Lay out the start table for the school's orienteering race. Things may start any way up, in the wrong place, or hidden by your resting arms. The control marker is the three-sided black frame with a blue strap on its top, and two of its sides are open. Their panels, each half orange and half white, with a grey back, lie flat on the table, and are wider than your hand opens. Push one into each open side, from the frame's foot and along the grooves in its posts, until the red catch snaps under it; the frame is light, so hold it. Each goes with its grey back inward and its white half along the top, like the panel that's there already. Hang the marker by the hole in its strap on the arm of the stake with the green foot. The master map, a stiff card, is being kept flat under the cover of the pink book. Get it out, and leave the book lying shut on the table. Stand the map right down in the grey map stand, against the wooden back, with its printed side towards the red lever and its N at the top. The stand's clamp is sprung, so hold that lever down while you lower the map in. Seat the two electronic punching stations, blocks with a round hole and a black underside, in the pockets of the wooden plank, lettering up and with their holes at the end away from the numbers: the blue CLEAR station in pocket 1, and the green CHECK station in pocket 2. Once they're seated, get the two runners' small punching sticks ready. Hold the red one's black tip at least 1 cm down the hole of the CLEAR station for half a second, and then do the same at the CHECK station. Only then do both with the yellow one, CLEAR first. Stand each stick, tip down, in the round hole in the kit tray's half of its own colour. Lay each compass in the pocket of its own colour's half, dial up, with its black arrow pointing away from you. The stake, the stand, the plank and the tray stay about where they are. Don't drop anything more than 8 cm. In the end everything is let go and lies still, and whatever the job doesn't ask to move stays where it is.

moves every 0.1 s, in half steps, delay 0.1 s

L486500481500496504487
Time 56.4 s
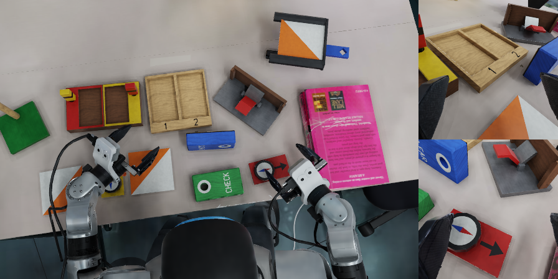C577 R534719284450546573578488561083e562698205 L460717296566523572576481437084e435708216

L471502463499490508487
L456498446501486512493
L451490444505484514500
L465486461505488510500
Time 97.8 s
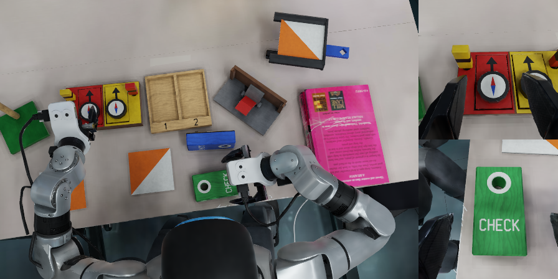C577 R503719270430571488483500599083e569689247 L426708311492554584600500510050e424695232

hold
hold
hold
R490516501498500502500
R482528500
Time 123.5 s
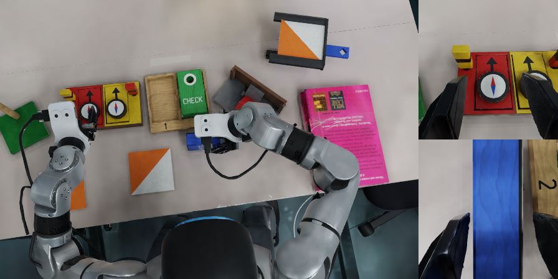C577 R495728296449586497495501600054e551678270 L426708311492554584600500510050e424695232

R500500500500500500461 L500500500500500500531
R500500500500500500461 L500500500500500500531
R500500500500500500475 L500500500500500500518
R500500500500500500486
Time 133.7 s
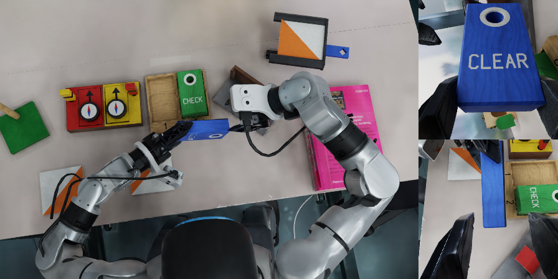C577 R506691299427569497495499600047e564665262 L486704297578522559476597496060e425695233

R555518495501512508500 L502410524502488458490
R537540495501508506500 L502396526502486448490
R518546498503504506500 L489384533501482440490
R514542501506504505500 L483380537500480434490
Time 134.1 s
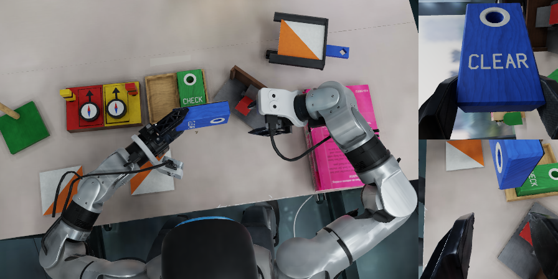C577 R515697297425567501502500600047e569666256 L486689302575501566504600495060e427697235

R508522503 L470384540498478432490
R504508502 L463392539498476430490
L450410540494474431490e542532520
R504500500 L444422539492472433490e546530524
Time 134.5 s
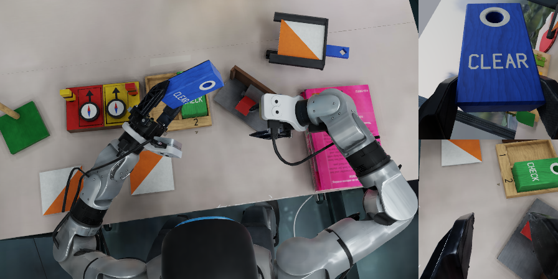C577 R515700298424565503502498600047e570668255 L479668311555471578550586497060e433702239

R506502501 L438440541488470435490
R506502501 L436454541485470439490
R506502501 L436478539481470438490
R506502501 L437496537479470440490
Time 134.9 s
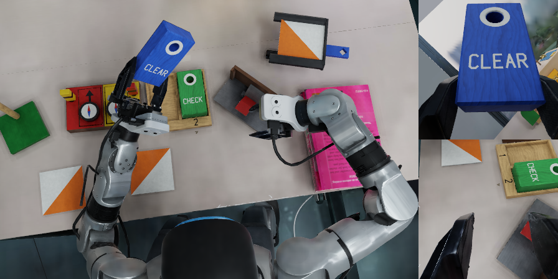C577 R515700297424565503502498600047e570668255 L468662318530463588577564501060e441705242

R506502501 L445518531473470443490
R504500500 L449532530471470445490
R504500500 L462556525464472449490
R504500502 L472572520462474451490
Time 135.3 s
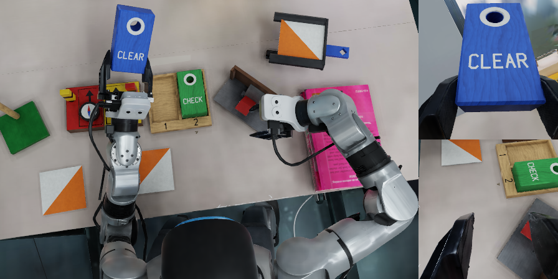C577 R515700297424565503502498600047e570668255 L458668324500476597594533509060e450708245

R504500502 L489594511456478456490
R504500502e500498500 L502560502472488474490e536504503
R504500502e500498500 L510524499489498491490e508500501
R504502502e500498500 L512494497e490498501
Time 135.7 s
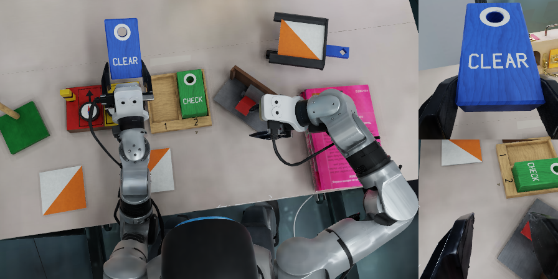C577 R515700297424565503502498600047e570668255 L455681325485498599598516515060e458709246

R504502500 L516534499485496487490
R504500500e500498498 L520534500485498487490e516500501
R504498502e500498500 L520522500489500491490e508500503
R504498502e500500500 L514496499e488498503
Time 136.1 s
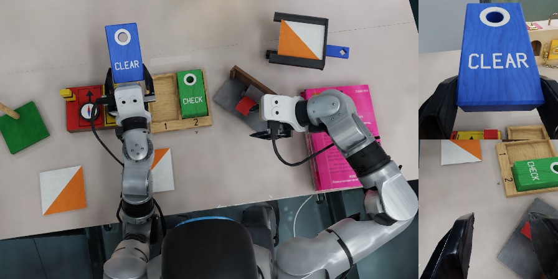C577 R515700297424565503502498600047e570667255 L454686325482507598598511517060e459709246

R504498502e500498500 L518492500502506502490e488498503
L531534495487504493490
Re500500500 L533534495487504493490e514504497
Re500500500 L526522496490504495490e508502499
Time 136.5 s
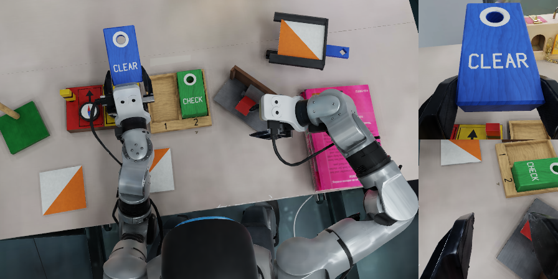C577 R515700298424565503502498600047e570667255 L456691324482514597598507517060e457709246

Re500500500 L518498500e492498501
Re500500500 L516494499e490498501
L531536495485502493490
Re500500500 L531536495485502493490e514502497
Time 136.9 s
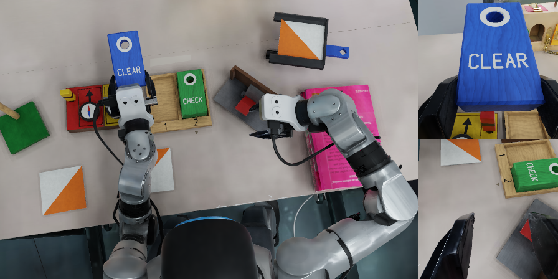C577 R515700298424565503502498600047e570667255 L456693324481518596598507518060e458709246

Re500498500 L526524496490502495490e506502499
Re500498500 L514500499e490500499
Re500498500 L518496502504506500490e490498501
L535532491486506495490
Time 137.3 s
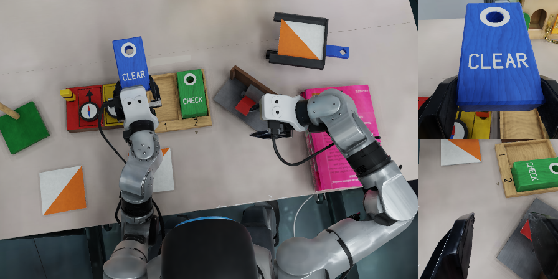C577 R515700298424565503502498600047e570667255 L457697323481524595598504519060e458710246

Re500498500 L533532491486506495490e510504495
Re500498500 L529524492490506497490e504502496
Re500498500 L516502499e488500499
Re500500500 L516496499e488498501
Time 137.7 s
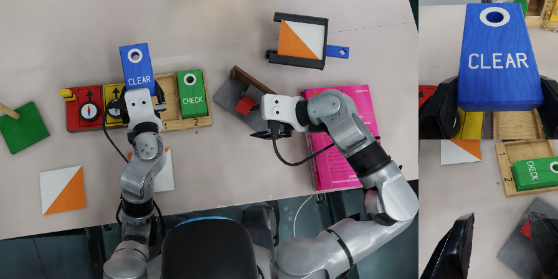C577 R516700298424565503503498600047e570667255 L459702322481531593598503519060e459710245

L535532491486506495490
Re500500500 L535532491488506495490e510504495
Re500500500 L529524492490506497490e504502496
L531532489488506497490
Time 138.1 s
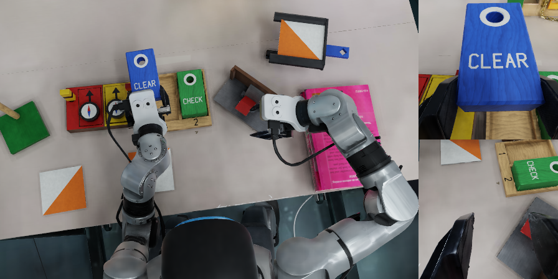C577 R516700298425565503503498600047e570667255 L461707320483538591598502518060e458710244

Re500500500 L531524491492506497490e505504494
Re500500500 L527516494494506499490e498502496
L535528491490508497490
Re500500500 L531524491492508497490e504502496
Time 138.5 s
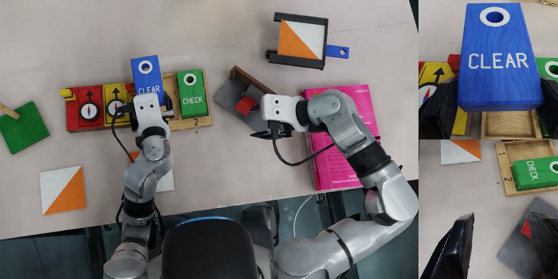C577 R516700298425565503503498600047e570667255 L463712319484545588599501517060e458711243

L535536489490508497490
Re500500500 L531522495496508498490e499504494
L529536492492506497490
L529536494496508498490
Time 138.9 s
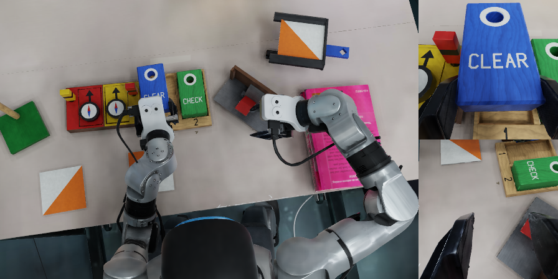C577 R516700298424565503503498600047e570667255 L466718317487550585599500515060e458712242

L522544496500506500490
L518522502504506500490
L516504503506504503490
L516492503506504501490
